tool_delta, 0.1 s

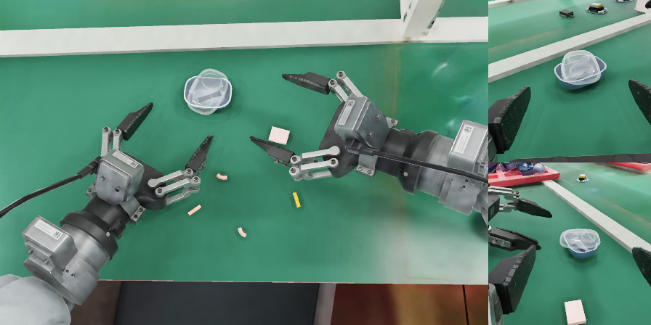R -13 628 217, -86 26 44, 45 0 89, 86. L -126 665 214, 47 35 81, 87 0 -50, 84. Camera 699, -7 97 23, 100 7 0

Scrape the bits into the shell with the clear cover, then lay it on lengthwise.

R501503531501500501499 L501503477499500500501
